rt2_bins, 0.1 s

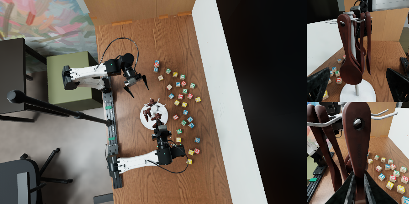R 334 -64 345, -4 98 -19, 100 4 -2, 14. L 259 115 347, 36 -93 -9, -93 -35 -7, 91. Camera 299 -120 1261, 3 18 -98, 99 -15 0

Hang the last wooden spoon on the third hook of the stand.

0 128 128 128 128 128 128 255 128 128 128 128 128 128 0
